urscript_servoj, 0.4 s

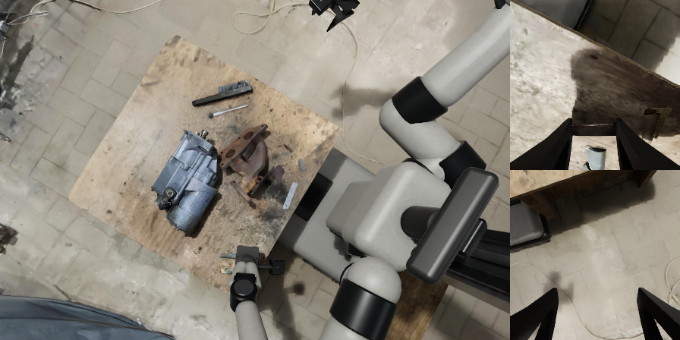R joints 0 131 -11 -115 55 -14 -55, 372 -392 181, 11 41 -90, 96 -27 0, 61. L joints -72 88 -114 -117 -55 -15 -33, 162 305 18, 0 -1 -100, -50 87 0, 33. Camera 258 120 1021, 4 -6 -100, -83 -56 0
servoj([0.0042, 2.2917, -0.1961, -2.0079, 0.9622, -0.2463, -0.9642]) # right
rq_move(82) # right
servoj([-1.2529, 1.5392, -1.9954, -2.0404, -0.9537, -0.2666, -0.5723]) # left
rq_move(160) # left

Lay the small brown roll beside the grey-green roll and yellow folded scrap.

rq_move(79) # right
servoj([-1.2518, 1.5369, -1.9941, -2.0399, -0.9572, -0.2566, -0.5703]) # left
rq_move(174) # left
